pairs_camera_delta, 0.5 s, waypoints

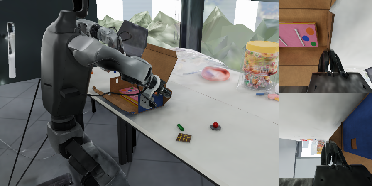R 111 7 1097, 63 39 67, -61 -28 74, 3. L -67 -69 1268, 21 85 49, -57 -30 77, 2. Camera 479, -1 -93 -37

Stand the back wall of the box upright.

R: position x=-5 y=+3 z=+0 rotation rx=-0.3 ry=-0.8 rz=+0.2 grip=-3 | L: grip=-2
